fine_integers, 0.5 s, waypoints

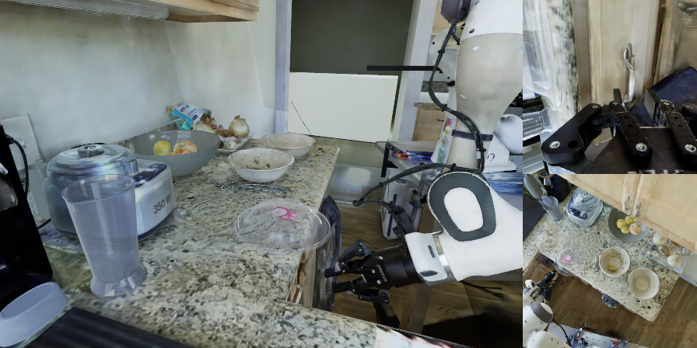R 444 408 -69, 81 -29 -50, -48 17 -86, 35. Camera 588 945 384, 1 -93 -37, -100 -2 0
44437,40838,-6872,-13357,18960,-10918,3534

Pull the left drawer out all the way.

45918,41652,-9722,-13323,18413,-11052,3575
